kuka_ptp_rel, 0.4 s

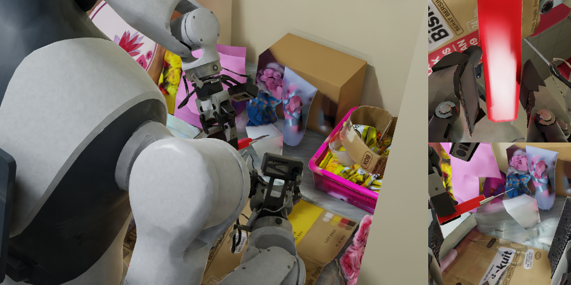R joints -115 -84 95 -115 -72 -39 -8, 359 -143 274, 82 55 13, 57 -79 -24, 86. L joints -20 -72 40 -83 -78 11 -41, 376 -24 243, -23 -55 -80, -3 -82 57, 26. Camera -407 -591 1096, 60 46 -66, 61 -79 0

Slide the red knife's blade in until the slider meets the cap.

R: PTP_REL {A1 3.55, A2 1.24, A3 -8.51, A4 9.60, A5 -8.64, A6 -0.74, A7 -19.44}
R: GRIP(80.5)
L: PTP_REL {A1 2.35, A2 1.22, A3 -1.97, A4 8.72, A5 1.41, A6 -11.53, A7 -13.76}
L: GRIP(14.5)
